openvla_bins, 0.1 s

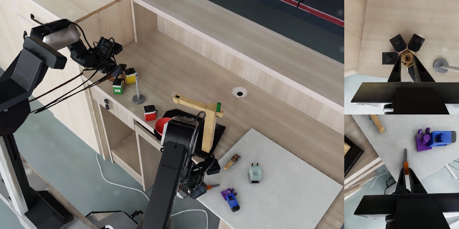R 111 247 1177, 55 42 72, 28 72 -63, 9. L -229 -186 1491, 39 9 92, 81 44 -39, 25. Camera 1073, 0 -66 -75

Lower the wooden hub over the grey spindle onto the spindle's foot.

128 128 128 128 128 128 0 128 128 128 128 129 127 0
